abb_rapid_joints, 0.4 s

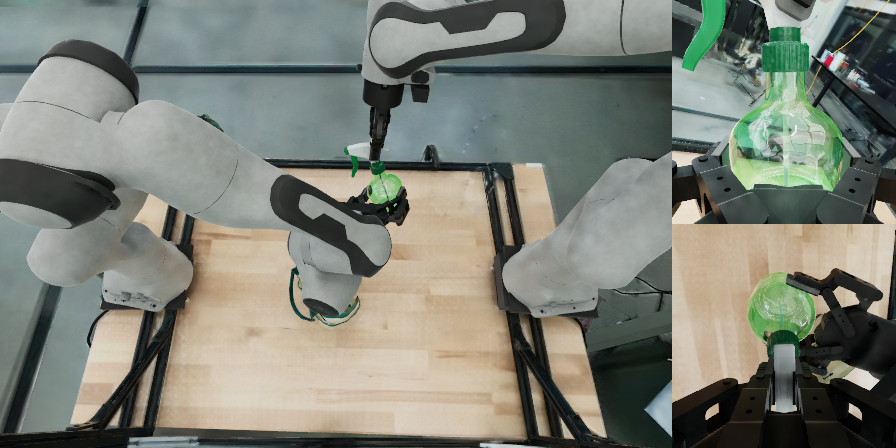R joints -31 -8 -2 -131 22 109 94, 189 -56 336, -41 4 -91, -91 6 41, 11. L joints -24 12 16 -137 97 115 140, 146 -86 240, 88 -40 -25, -27 -86 43, 73. Camera -309 16 1024, 43 1 -90, 2 -100 0
T_ROB_R: MoveAbsJ [-30.5,-7.6,-1.7,-130.8,22.1,109.4,94.0], vmax, fine, tool0;
T_ROB_R: g_MoveTo 10.9;
T_ROB_L: MoveAbsJ [-23.7,12.3,16.4,-137.1,97.0,115.3,140.2], vmax, fine, tool0;
T_ROB_L: g_MoveTo 73.4;

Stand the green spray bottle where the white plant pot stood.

T_ROB_R: MoveAbsJ [-30.6,-7.3,-1.6,-130.7,22.4,109.6,94.1], vmax, fine, tool0;
T_ROB_R: g_MoveTo 0.2;
T_ROB_L: MoveAbsJ [-23.9,11.8,16.1,-137.1,96.4,115.0,140.6], vmax, fine, tool0;
T_ROB_L: g_MoveTo 85.0;
